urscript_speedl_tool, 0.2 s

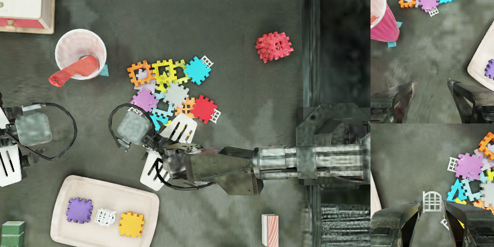R 36 773 -12, -27 95 14, 51 2 86, 27. L -201 736 7, 37 92 11, 30 -1 -95, 51. Camera 840, 13 99 4, 99 -13 0

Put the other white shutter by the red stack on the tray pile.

speedl(in_tool([0.003, -0.110, -0.004, 0.05, -0.01, -0.16]), a=5) # right
rq_move(144) # right
speedl(in_tool([0.000, 0.000, 0.000, 0.00, 0.00, 0.00]), a=5) # left
rq_move(0) # left
